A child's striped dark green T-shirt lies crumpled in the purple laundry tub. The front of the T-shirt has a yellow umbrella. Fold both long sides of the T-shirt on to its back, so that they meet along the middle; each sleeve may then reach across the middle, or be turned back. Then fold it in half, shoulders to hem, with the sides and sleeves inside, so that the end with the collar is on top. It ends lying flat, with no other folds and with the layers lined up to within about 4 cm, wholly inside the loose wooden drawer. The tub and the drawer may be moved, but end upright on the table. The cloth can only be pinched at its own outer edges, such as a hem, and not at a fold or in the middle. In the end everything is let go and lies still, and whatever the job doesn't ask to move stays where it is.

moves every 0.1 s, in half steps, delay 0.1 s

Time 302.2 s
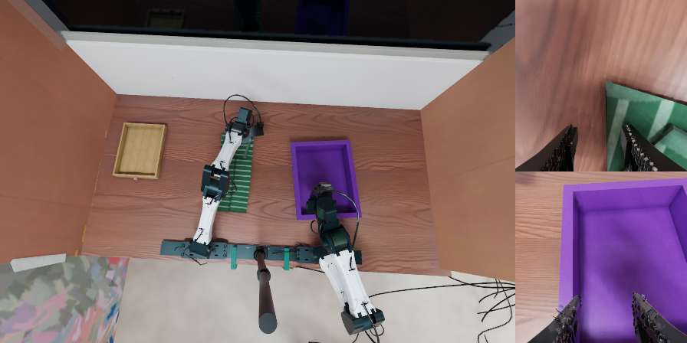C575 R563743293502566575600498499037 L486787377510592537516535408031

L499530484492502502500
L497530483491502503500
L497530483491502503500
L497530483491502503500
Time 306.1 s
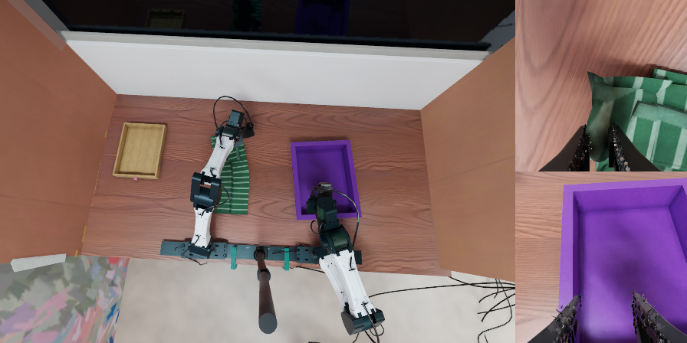C575 R563743293502566575600498499037 L470772367492592539532540414012

L436358497529476503490
L426362491527472504490
L418368485527470504490
L405372479524464504490
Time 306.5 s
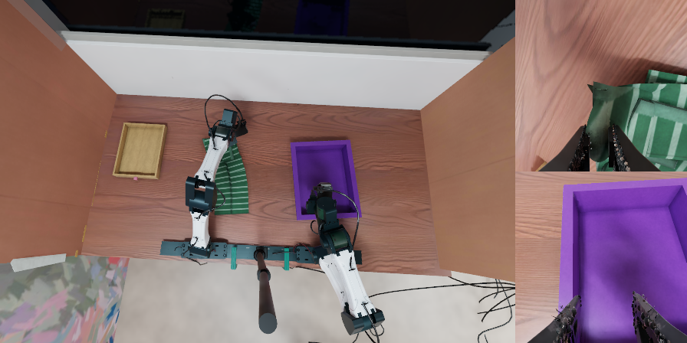C575 R563743293502566575600498499037 L462765365485590540540543419012

L424378487524472504490
L451386498525482503490
L446390490525480503490
L428388477524474504490
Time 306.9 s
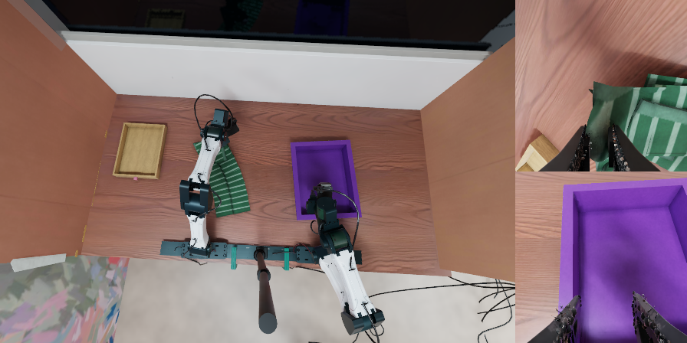C575 R563743293502566575600498499037 L453762362479590539549544425011

L404378473525466505490
L422380483525472505490
L446388490525480505490
L445394484524480507490
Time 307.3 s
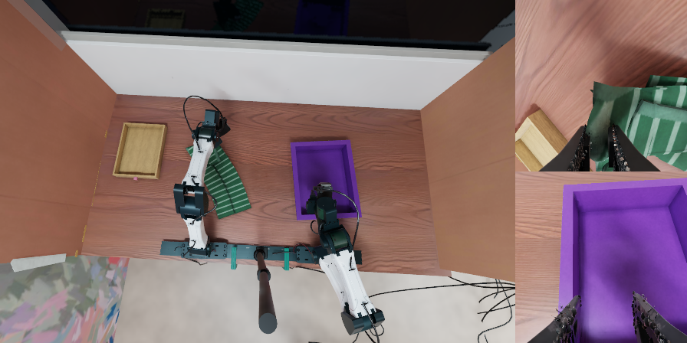C575 R563743293502566575600498499037 L443758359473589536558545432011

L425390475523474506490
L403382467524466507490
L421384477526472508490
L450392485524482507490
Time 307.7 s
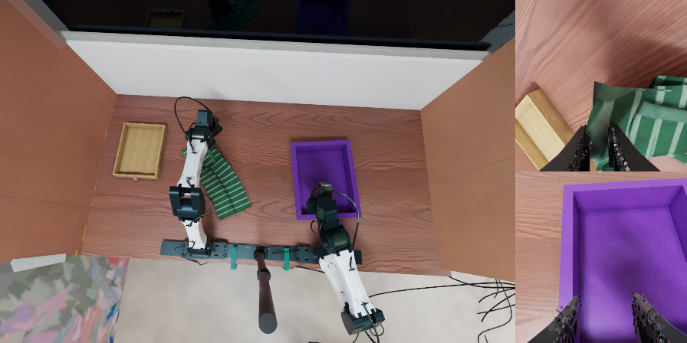C575 R563743293502566575600498499037 L434756355469589533565546439011

L447396478524480507490
L427392469523474509490
L404384463523466509490
L421386470525472510490
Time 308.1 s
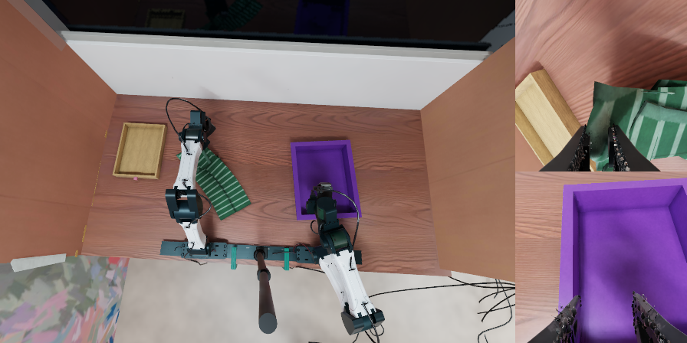C575 R563743293502566575600498499037 L427754352465589530570546445011

L425386468525472510490
L425384461525472510490
L413380450525468510490
L430386461526474511490
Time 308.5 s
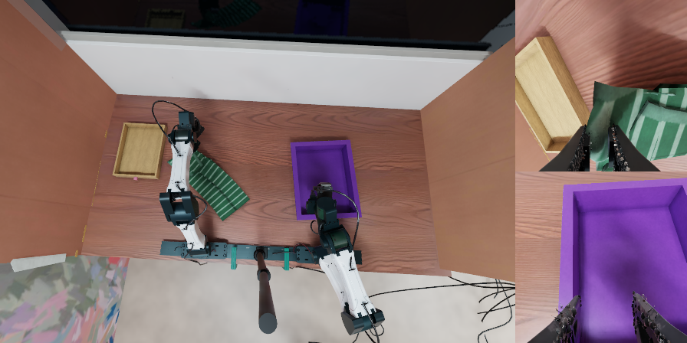C575 R563743293502566575600498499037 L417751346460589524576546455011

L435392453522478508490
L438400442518482502490
L426400432516480501490
L443402446519486501490
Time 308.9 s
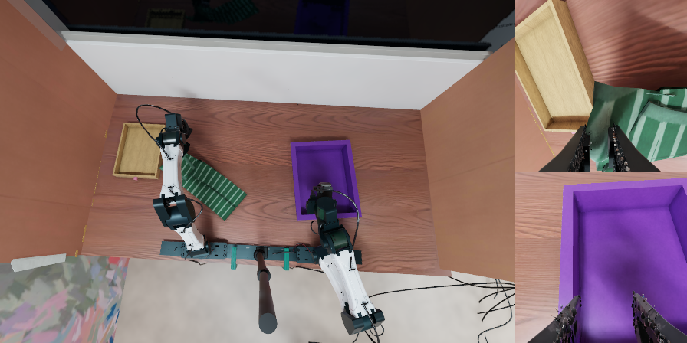C575 R563743293502566575600498499037 L407748340458589519581546464011

L451404444519488501490
L454408437517490500490
L446410424513488499490
L456410441515492503490
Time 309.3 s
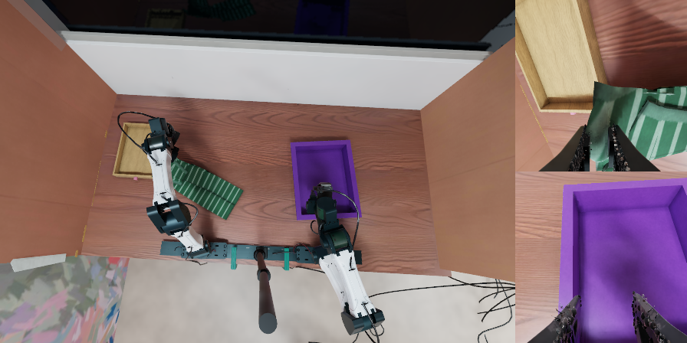C575 R563743293502566575600498499038 L398745331460591514586542472011

L459412443515494503490
L458414434514494500490
L447414422514490500490
L459414440517492504490
